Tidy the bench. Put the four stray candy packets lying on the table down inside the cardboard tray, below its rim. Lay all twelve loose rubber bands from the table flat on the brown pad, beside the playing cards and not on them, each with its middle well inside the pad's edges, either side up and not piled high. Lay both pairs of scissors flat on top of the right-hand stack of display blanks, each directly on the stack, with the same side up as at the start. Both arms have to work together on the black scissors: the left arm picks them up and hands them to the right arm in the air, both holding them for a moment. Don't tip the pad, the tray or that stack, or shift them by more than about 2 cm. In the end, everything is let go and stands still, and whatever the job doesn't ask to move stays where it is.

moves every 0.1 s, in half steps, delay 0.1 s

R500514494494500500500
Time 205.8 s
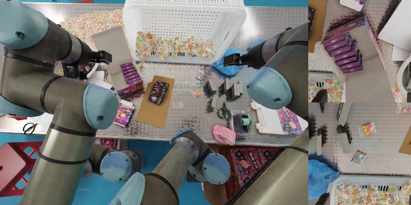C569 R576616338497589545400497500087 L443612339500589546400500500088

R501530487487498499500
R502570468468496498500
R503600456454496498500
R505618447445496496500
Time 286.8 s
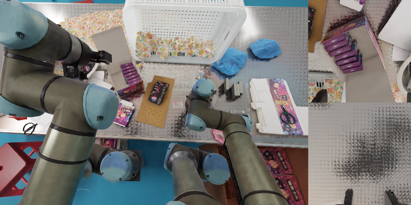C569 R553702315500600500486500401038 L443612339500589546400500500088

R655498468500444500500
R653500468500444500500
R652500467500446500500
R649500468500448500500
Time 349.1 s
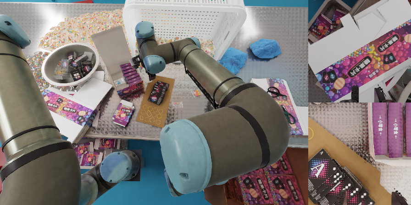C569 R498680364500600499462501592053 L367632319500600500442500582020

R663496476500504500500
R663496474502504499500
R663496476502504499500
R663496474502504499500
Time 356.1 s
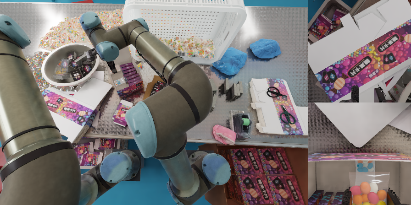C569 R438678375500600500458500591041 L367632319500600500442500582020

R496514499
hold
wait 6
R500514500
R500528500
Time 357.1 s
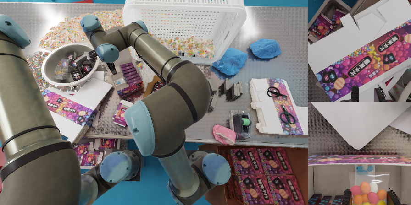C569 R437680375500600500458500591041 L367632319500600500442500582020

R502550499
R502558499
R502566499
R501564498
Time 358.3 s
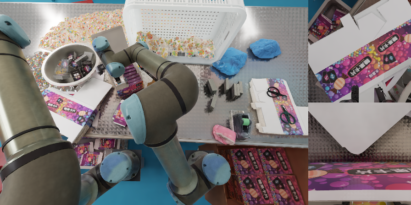C569 R437708375500600500458500591042 L367632319500600500442500582020

R501502498500500500512
hold
hold
hold
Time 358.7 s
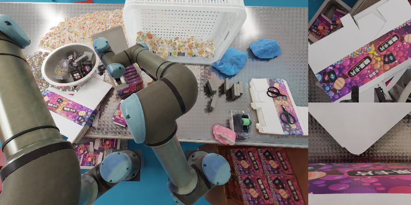C569 R437708375500600500458500591054 L367632319500600500442500582020

hold
R500478500
R500458500
R502408499
R506374498
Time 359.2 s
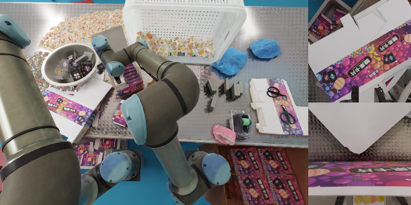C569 R438698375501600500458500591054 L367632319500600500442500582020

R541376483500486500524
R572408469500474500524
R617454449500458500523
R636480442500454500511
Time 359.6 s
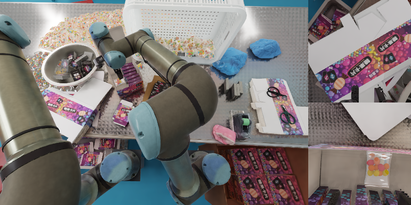C569 R449683370500600500446501584078 L367632319500600500442500582020

R653498436500450500500
R653498436500450500500
R650498434500448500500
R650498434500448500500
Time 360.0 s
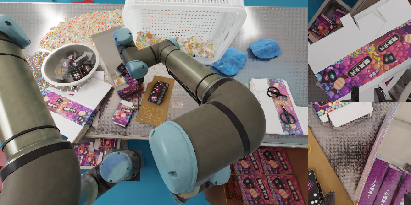C569 R480683356500600499419501559077 L367632319500600500442500582020

R650498434500450500500
R651498436502450499500
R649498437502450499500
R651498436500450500500
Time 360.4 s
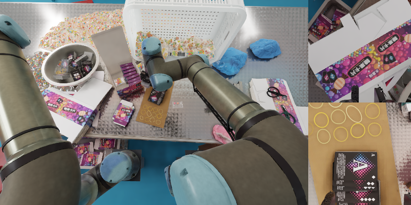C569 R507683344500600500405500530077 L367632319500600500442500582020

R649498437500450500500
R648502435500448500500
R614528448500460500500
R584554464500472500500
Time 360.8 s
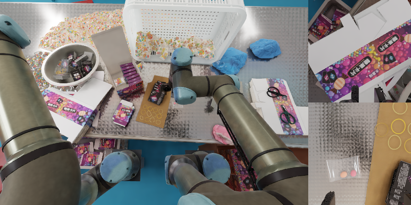C569 R530684334500600500400500503077 L367632319500600500442500582020

R539566484500488500500
R519560493
R500534500
R500516500
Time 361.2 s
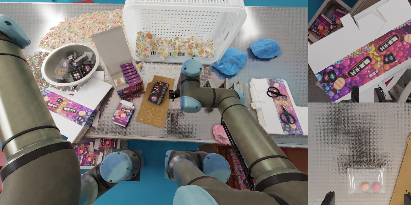C569 R535695332500600500400500498077 L367632319500600500442500582020

hold
hold
R499516498
R499532498
R498564499500496500500
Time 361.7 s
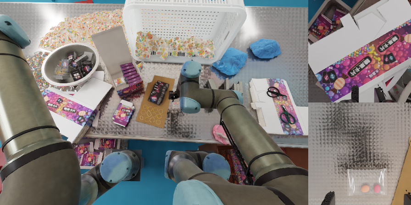C569 R535697332500600500400500498077 L367632319500600500442500582020

R498582501
R498582499
R499566498
R499544498
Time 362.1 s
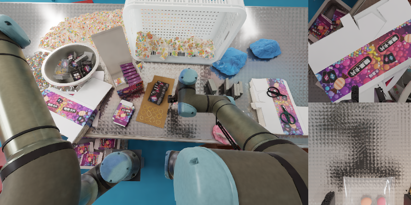C569 R535711332500600500400500497077 L367632319500600500442500582020

R499534498
R500516500
R500508500
hold
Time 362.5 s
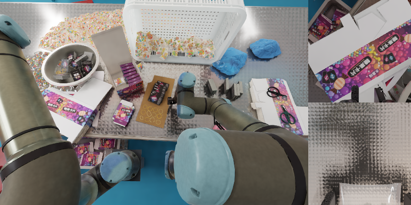C569 R535714332500600500400500497077 L367632319500600500442500582020

hold
R500500500500498500475
R500500500500498500475
R500500500500500500476
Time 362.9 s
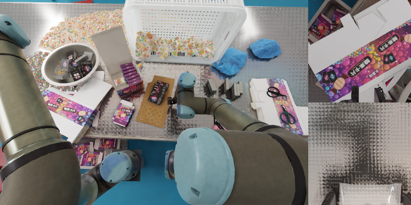C569 R535715332500600500400500496062 L367632319500600500442500582020

R500500500500500500491
R500500500500500500492
R500500500500500500492
hold
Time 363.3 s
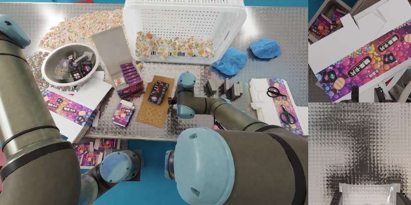C569 R535715332500600500400500496062 L367632319500600500442500582020

hold
R500476500
R500450500
R501430502
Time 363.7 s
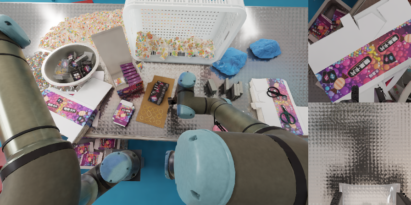C569 R535711332500600500400500496062 L367632319500600500442500582020

R500430500
R500456500
R501480502
hold
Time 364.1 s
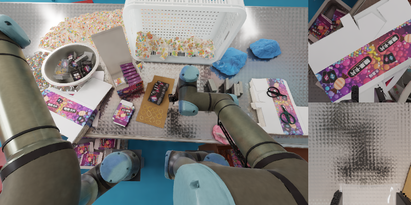C569 R535702332500600500400500496062 L367632319500600500442500582020

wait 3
R500478500
R500458500
R493410504
R485380506
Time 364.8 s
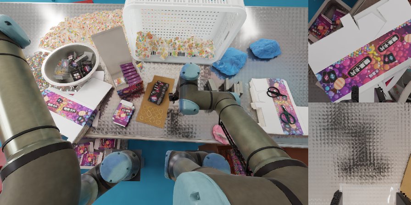C569 R534696332500600500400500496062 L367632319500600500442500582020

R446388522500516500490
R412424535500532500490
R371468552500548500490
R358488560500552500490
